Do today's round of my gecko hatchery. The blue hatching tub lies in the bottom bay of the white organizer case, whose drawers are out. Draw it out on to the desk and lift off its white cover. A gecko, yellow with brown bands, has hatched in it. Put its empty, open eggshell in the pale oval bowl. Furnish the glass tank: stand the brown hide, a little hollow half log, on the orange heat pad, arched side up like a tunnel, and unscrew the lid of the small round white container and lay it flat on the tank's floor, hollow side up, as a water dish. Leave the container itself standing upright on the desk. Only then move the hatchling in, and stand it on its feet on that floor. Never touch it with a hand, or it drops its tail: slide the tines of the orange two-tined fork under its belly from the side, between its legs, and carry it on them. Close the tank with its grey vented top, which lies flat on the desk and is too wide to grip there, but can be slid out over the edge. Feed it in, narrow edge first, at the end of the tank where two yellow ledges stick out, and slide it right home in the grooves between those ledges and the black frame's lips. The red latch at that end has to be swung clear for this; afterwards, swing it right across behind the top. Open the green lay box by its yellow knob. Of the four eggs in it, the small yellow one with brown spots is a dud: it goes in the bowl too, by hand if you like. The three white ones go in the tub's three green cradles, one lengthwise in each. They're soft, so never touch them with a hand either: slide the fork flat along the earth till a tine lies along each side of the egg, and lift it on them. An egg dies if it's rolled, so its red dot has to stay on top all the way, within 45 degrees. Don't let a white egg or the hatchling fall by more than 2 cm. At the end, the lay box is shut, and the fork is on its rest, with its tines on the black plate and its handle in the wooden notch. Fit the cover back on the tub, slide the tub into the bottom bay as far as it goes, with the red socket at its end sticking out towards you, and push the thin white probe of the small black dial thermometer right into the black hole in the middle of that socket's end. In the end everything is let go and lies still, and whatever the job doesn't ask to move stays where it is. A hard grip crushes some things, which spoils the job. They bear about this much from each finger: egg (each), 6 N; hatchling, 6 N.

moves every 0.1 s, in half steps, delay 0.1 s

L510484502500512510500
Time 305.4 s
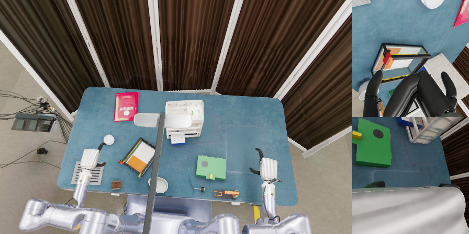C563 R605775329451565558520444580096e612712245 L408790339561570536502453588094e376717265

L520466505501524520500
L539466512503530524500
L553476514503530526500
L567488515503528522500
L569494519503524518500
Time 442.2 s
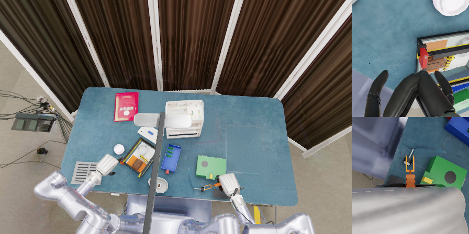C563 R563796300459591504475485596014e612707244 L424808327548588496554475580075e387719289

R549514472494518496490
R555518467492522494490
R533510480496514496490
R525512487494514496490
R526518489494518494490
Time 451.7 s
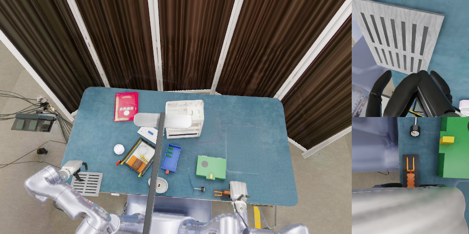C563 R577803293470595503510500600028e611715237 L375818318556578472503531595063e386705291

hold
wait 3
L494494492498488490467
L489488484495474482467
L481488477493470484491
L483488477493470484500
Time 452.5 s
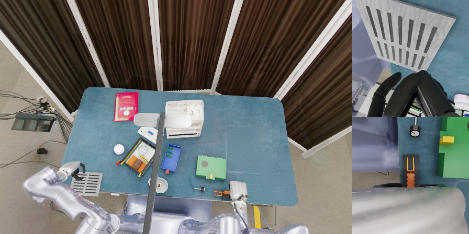C563 R577803293470595503510500600028e611715237 L374816316568571480492534594027e385705289

L483490475495470482500
L481492475495470482500
L483494473495470484500
L485494473495470484500
L487494471495468482500
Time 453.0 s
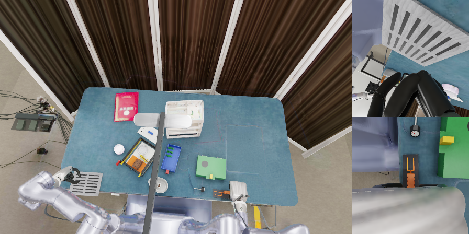C563 R577803293470595503510500600028e611715237 L371813310582557499472541587027e382705285

L485496471495470482500
L485498471495470482500
L489500468495470482500
L492500466495470480500
L493500468495470480500
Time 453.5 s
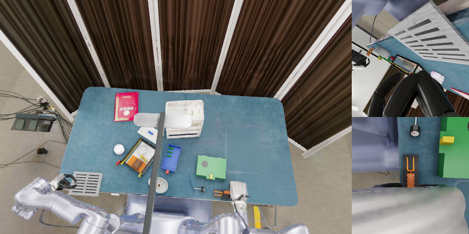C563 R577803293470595503510500600029e611715237 L367812303588542523457551574027e380707280

L493502468495472482500
L493502468495470482500
L494502466497470482500
L496502466497470482500
L499504468497470480500
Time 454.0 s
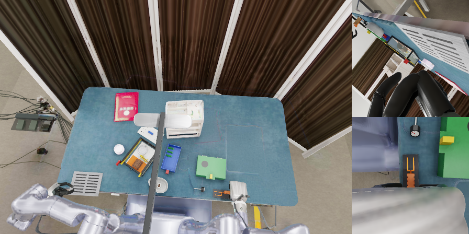C563 R577803293470595503510500600029e611715237 L366811295584528546447561559027e377709274

L499504470497470480500
L499504470495470480500
L501504472497470480500
L501504474497470482500
L503506474497470480500
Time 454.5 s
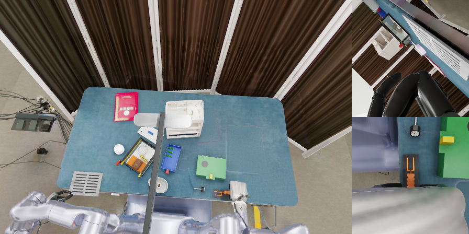C563 R577803293470595503510500600029e611715237 L365812289571515568445573541027e376712268

L503506476497470480500
L505508476497470480500
L505508478499470480500
L507510478499470478500
L505512480499470478500
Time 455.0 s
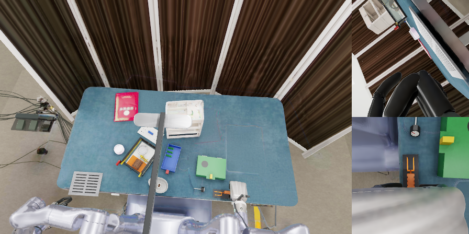C563 R577803293470595503510500600029e611715237 L365813284550504586451583525027e375716263

L505514484499472480500
L505514486499472480500
L503516486499472478500
L504518490499472478500
L504520492497472478500
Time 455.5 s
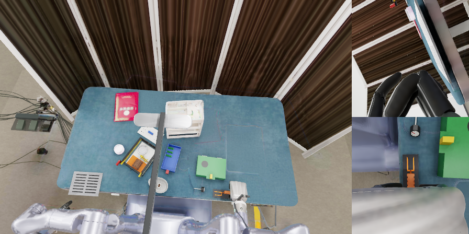C563 R577803293470595503510500600029e611715237 L365816281525498597463592512027e376721259

L502522496499472478500
L500524498499472478500
L498528504499472478500
L496530508499474478500
L497532514499474478500
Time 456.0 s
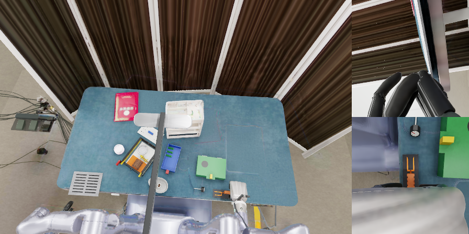C563 R577803293470595503510500600029e611715237 L364822282497497600481598503027e378727256

L497530516499478480500
L499522512499486486500
L500516510500492490500
L500514510500492490500
L501512512500494492500
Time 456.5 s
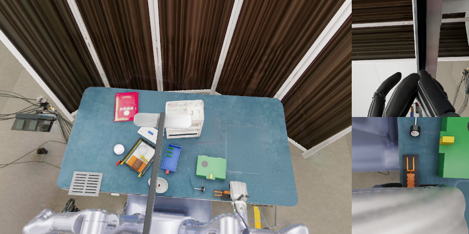C563 R577803293470595503510500600029e611715237 L362827286483498598494600501027e380732256

L500510510500494494500
L500510510500494494500
L500510510498494494500
L500510510498494494500
L500508506
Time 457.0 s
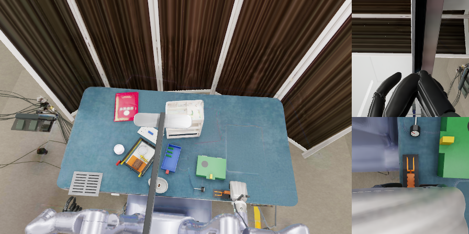C563 R577803293470595503510500600029e611715237 L362828288476500597500600500027e381734256

L502506502
hold
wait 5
L500500510
L499498522
L499498516
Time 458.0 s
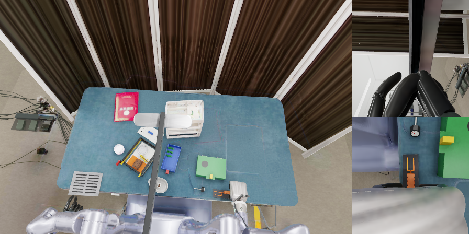C563 R577803293470595503510500600029e611715237 L363830290477501597501600499027e381734257

L497496516
L497498516
L497496518
L496498510
L496498510
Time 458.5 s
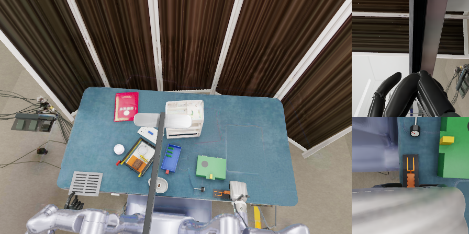C563 R577803293470595503510500600029e611715237 L363829294477501597501600499027e381733260

L497498512
L497498516
L497498514
L496498508502500502473
L496498502502500502473
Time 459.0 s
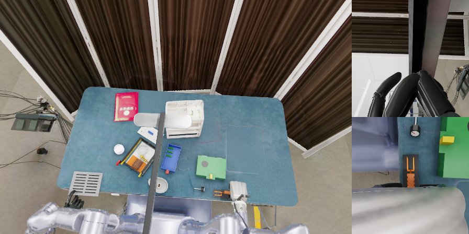C563 R577803293470595503510500600029e611715237 L363829296477501597500600499005e381733262

hold
hold
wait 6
L510490500500494500500
L518482497500488500500
L526482497500476498500
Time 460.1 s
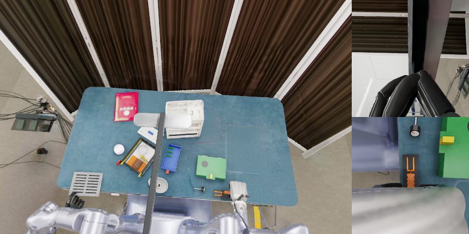C563 R577803293470595503510500600029e611715237 L365828296473500596500600500003e380731263

L534486496500466500500
L544494492498464498500
L542498492498462498500
L542498492500462498500
L546500490500462498500
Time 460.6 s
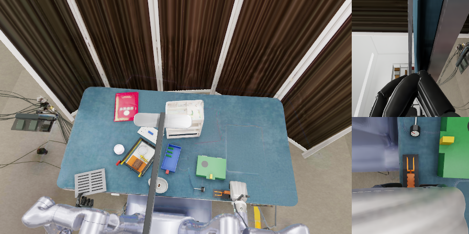C563 R577803293470595503510500600029e611715237 L375826294446500584499600500003e379727266

L546500490500464498500
L548502490500464496500
L548500490502464498500
L550502490502464498500
L532502493500478496500
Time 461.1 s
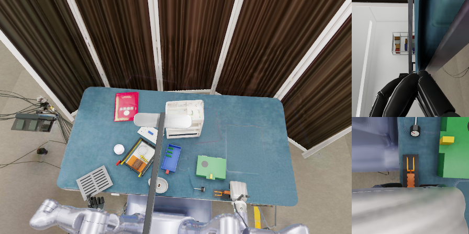C563 R577803293470595503510500600029e611715237 L387826292422499563499600500003e382734265

L530502495500482498500
L526500495500478502500
L536504494500478496500
L522502497500488498500
L516502497500490500500
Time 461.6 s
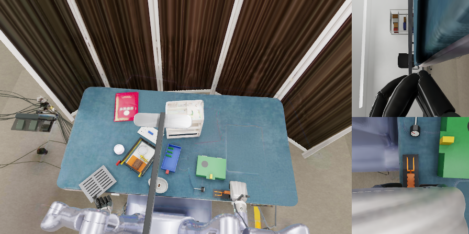C563 R577803293470595503510500600029e611715237 L393826291413500550500600499003e387742263

L514502497500488500500
L518504497500488498500
L516504497500490500500
L516504497502490500500
L516504497502490500500
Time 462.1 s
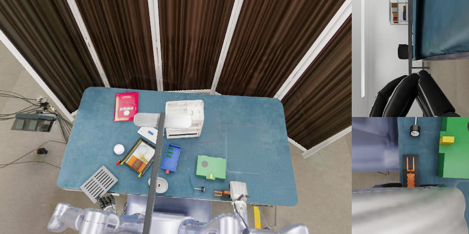C563 R577803293470595503510500600029e611715237 L397827290409500541500600500003e390746263

L510504498500494500500
L506502500
hold
hold
hold
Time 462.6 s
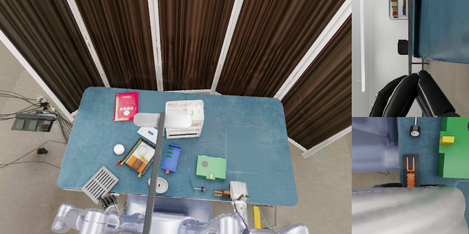C563 R577803293470595503510500600029e611715237 L398828289408500539500600500003e392748262

hold
L500502502
L500506504
L502508506
L502508506
L502504504500500498528
L502502500500500498528
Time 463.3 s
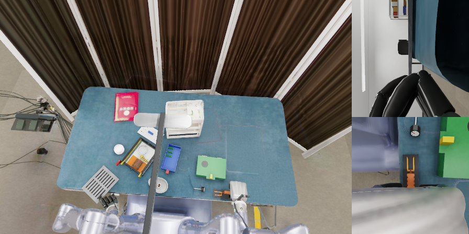C563 R577803293470595503510500600029e611715237 L398829291408500539500600500010e392749262

L500500500500500500516
hold
hold
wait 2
L513500475
L528500451
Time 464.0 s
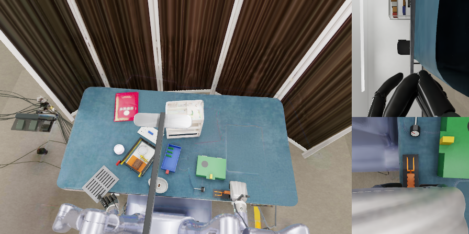C563 R577803293470595503510500600029e611715237 L399828289408499539499600500023e392748261

L532480448498514496500
L526456465498528496500
L513446471498534498500
L509446474500536496500
L501452476500536496500
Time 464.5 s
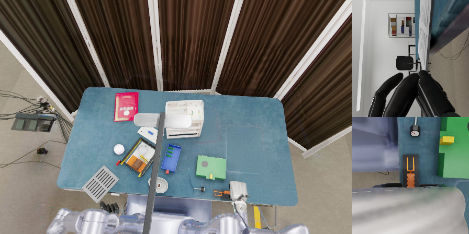C563 R577803293470595503510500600029e611715237 L406819280420504560504600499023e389745258

L495460476500536498500
L485472479500538498500
L479482479500538498500
L467494486500540500500
L463504488502540500500
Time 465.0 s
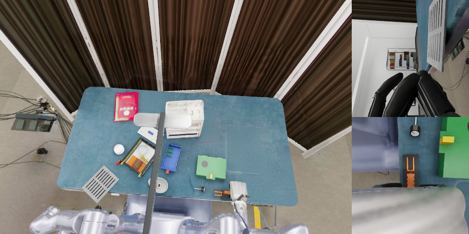C563 R577803293470595503510500600029e611715237 L402813274444506583506600497023e382735259

L456514494502540500500
L454524496502540500500
L452532504502542502500
L454540508502540502500
L459542514502540502500
